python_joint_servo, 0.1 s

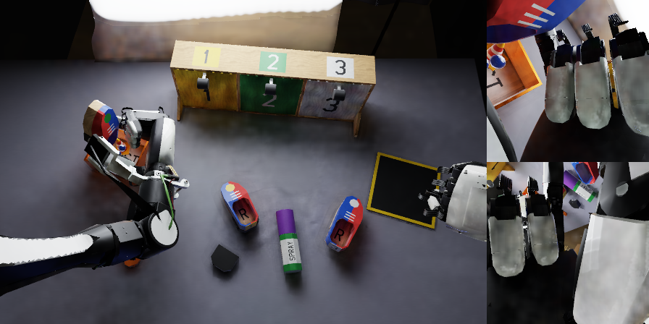R joints -33 -18 45 -86 42 -26, 358 -280 163, 0 0 -100, -38 -93 0, 47, tips 39 106 69, 43 36 75, 22 73 5, 37 71 -9, 48 71 -25. L joints 47 -73 63 113 61 29, 505 308 104, 25 79 -56, 90 -41 -17, 40, tips 44 -104 71, 44 -38 74, 22 -72 11, 34 -72 -3, 47 -70 -18. Camera 173 51 726, 40 1 -92, 2 -100 0
right.servo_j([-0.571, -0.309, 0.782, -1.494, 0.726, -0.456])
right.gripper.move(0.047)
right.move_thumb(0.039, 0.106, 0.069)
right.move_index(0.043, 0.036, 0.075)
right.move_middle(0.022, 0.073, 0.005)
right.move_ring(0.037, 0.071, -0.009)
right.move_little(0.048, 0.071, -0.025)
left.servo_j([0.825, -1.273, 1.107, 1.973, 1.069, 0.503])
left.gripper.move(0.040)
left.move_thumb(0.044, -0.104, 0.071)
left.move_index(0.044, -0.038, 0.074)
left.move_middle(0.022, -0.072, 0.011)
left.move_ring(0.034, -0.072, -0.003)
left.move_little(0.047, -0.070, -0.018)

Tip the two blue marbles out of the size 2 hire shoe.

right.gripper.move(0.044)
right.move_thumb(0.039, 0.107, 0.069)
right.move_index(0.043, 0.035, 0.075)
left.servo_j([0.864, -1.334, 1.152, 2.018, 1.141, 0.541])
left.gripper.move(0.020)
